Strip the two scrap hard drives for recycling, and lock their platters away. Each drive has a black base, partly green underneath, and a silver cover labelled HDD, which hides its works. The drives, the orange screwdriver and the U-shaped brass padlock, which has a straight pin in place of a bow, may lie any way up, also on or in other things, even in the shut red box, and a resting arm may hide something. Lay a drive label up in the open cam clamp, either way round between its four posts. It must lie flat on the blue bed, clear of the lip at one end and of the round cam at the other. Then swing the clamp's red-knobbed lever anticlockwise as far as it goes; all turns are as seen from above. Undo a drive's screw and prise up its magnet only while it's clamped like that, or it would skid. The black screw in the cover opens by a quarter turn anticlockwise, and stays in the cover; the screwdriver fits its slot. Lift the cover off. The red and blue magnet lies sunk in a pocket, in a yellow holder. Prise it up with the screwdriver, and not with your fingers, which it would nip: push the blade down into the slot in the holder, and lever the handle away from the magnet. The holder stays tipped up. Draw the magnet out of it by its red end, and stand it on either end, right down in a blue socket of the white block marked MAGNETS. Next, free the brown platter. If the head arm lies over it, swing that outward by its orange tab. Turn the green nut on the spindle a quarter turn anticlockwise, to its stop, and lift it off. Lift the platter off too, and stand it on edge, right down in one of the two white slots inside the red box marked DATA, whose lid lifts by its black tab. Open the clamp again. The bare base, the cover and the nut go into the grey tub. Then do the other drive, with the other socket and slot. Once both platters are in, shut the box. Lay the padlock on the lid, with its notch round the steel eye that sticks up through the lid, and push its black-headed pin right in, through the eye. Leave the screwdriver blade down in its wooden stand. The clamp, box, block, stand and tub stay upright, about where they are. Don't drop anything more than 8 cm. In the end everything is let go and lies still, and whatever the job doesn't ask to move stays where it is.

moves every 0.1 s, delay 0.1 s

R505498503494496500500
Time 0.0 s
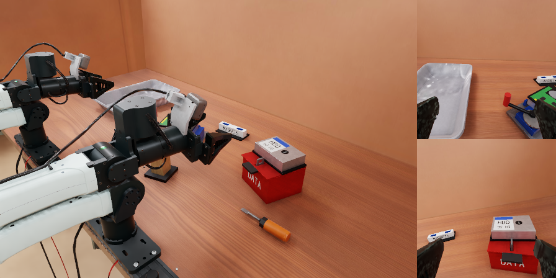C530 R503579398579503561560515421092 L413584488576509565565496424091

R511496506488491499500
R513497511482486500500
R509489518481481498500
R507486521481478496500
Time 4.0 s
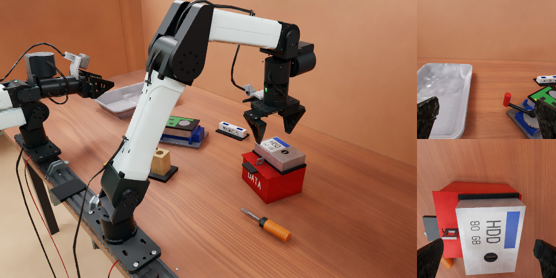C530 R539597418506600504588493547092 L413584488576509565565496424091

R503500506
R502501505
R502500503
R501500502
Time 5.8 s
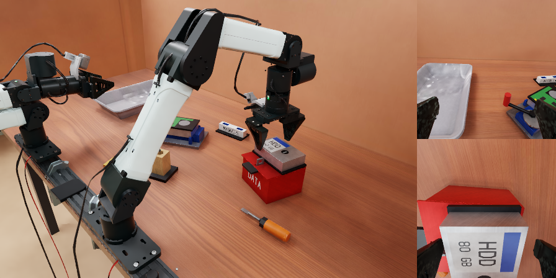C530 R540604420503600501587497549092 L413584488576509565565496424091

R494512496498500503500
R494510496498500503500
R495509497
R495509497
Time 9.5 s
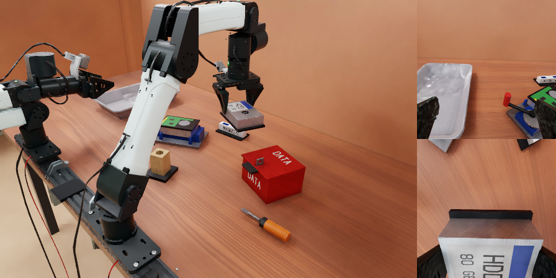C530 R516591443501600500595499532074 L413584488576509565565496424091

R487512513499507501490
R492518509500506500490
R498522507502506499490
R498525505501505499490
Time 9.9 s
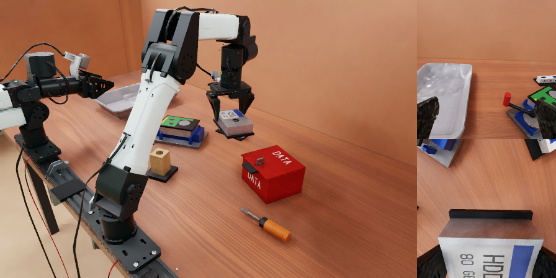C530 R512602447499600497596502528074 L413584488576509565565496424091

R497526503501504499490
R499528504502502499490
R500528502
R501514501
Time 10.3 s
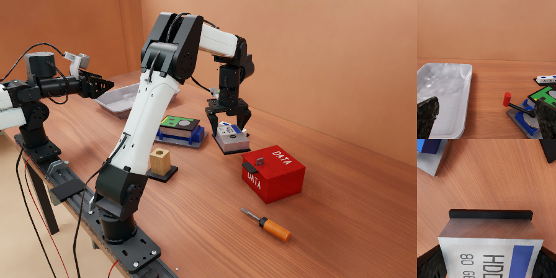C530 R511615448499600497596502527074 L413584488576509565565496424091

R502510501
R503507504502502498490
R504508505503502498490
R503508503
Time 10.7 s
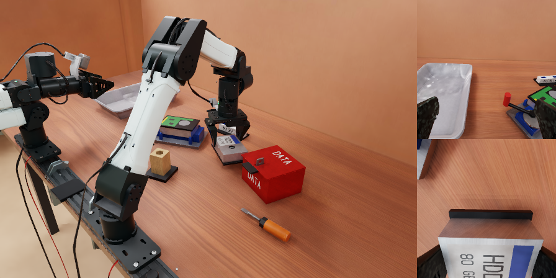C530 R511622447499600497597502526074 L413584488576509565565496424091

R503503503
R503500504
R504498505
R504499505
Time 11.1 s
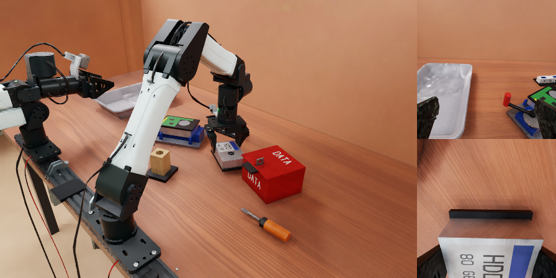C530 R510626447499600497597502526074 L413584488576509565565496424091

R504500504
R504500505
R504499505
R503498504
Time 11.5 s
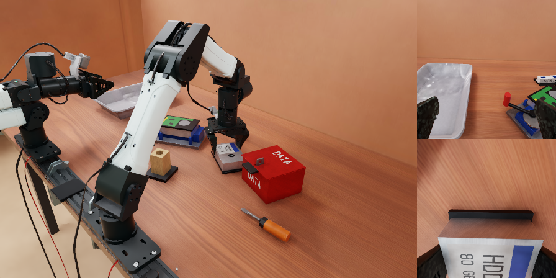C530 R511627447499600498597501526074 L413584488576509565565496424091

R502498502
R502498502
R502498502
R502498502
R502498502
R502498502
R502498501
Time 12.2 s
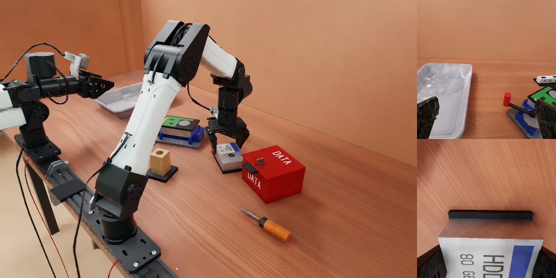C530 R511627448500600498597501525074 L413584488576509565565496424091

R502498501
R502498501
R502498501
R502498502
R502498501
R502498502
R502498501
R501498502
R501498502
R501498502
R502498502
R502498502
R501498502
R501498501
hold
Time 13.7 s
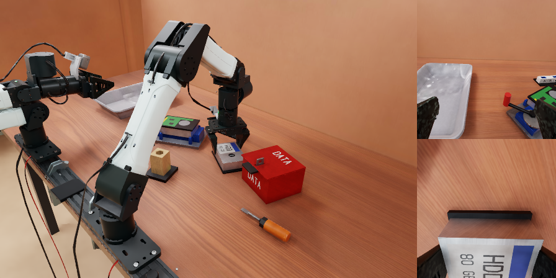C530 R511627448500600498597501525074 L413584488576509565565496424091

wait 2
R500498501500499500519 L510500498500504507500
R500499501500499500519 L521499495499508513500
R501499501500499500516 L528501494499511519500
R498503497 L530493495502512518500
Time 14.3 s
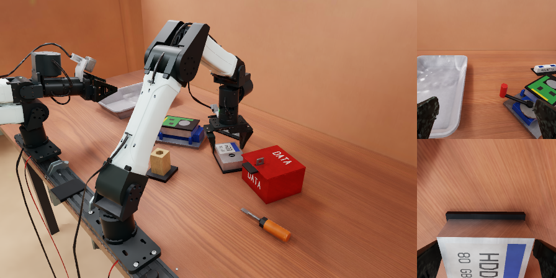C530 R512626449501600500597499525091 L418589487578524558559500419091

R500490500502499499500 L530492497503512518500
R502478504505500497500 L531494496503512518500
R502463504505500497500 L529492497503511516500
R503450505505500497500 L525492498503509514500
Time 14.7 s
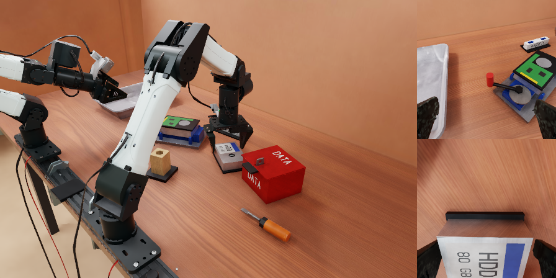C530 R512625449501600499597500525091 L428592484578543546546509412091

R505440508505499496500 L523492499503508512500
R505453509506499496500 L517489501504506507500
R503459497507504496500 L521491500503508509500
R499462483506509496500 L526495498501510514500
